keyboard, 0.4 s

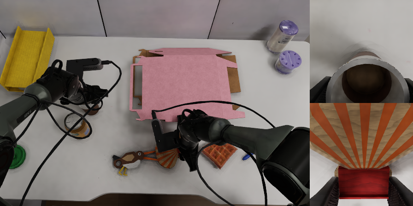R 97 830 212, -2 100 1, -21 -1 98, 44. L -210 769 356, 1 97 26, 100 -1 3, 62. Camera 863, 1 91 40, 100 -1 0

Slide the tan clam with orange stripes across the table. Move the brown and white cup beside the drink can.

R> r1 x11 L> x11
